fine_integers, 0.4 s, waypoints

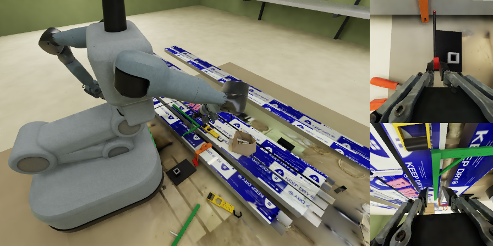R 385 118 138, -13 58 -80, -97 -24 -2, 37. L -74 513 83, 50 5 -86, 21 -98 7, 12. Camera -43 -671 973, 29 64 -71, 91 -41 0
38466,11761,13828,-20930,16329,6782,3707,-7357,51337,8345,30042,3493,8207,1187

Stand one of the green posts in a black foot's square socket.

38546,11769,13840,-20916,16342,6776,3826,-7694,53786,5801,30859,3670,6874,0
